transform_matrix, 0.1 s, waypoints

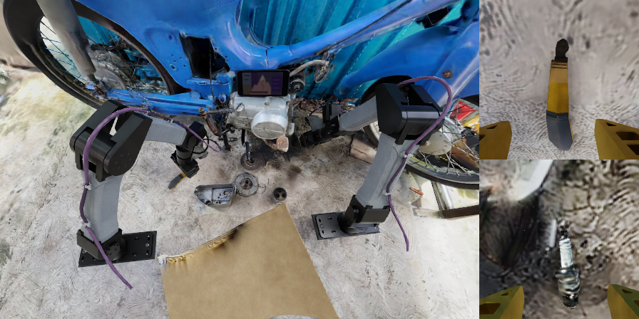R 390 -379 48, 35 9 -93, 21 -98 -1, 55. L 292 190 56, -2 19 -98, -78 -62 -10, 56. Camera -31 29 810, 41 -9 -91, -10 -99 5
right matrix: 0.914 0.214 0.345 0.390 0.196 -0.977 0.087 -0.379 0.356 -0.012 -0.934 0.048; gripper: 0.055
left matrix: 0.623 -0.782 -0.023 0.292 -0.766 -0.615 0.185 0.190 -0.159 -0.098 -0.982 0.056; gripper: 0.056

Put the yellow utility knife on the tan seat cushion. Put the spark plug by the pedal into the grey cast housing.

right matrix: 0.913 0.213 0.347 0.390 0.195 -0.977 0.086 -0.380 0.357 -0.011 -0.934 0.048; gripper: 0.054
left matrix: 0.590 -0.805 -0.051 0.293 -0.786 -0.588 0.190 0.187 -0.183 -0.073 -0.980 0.047; gripper: 0.055
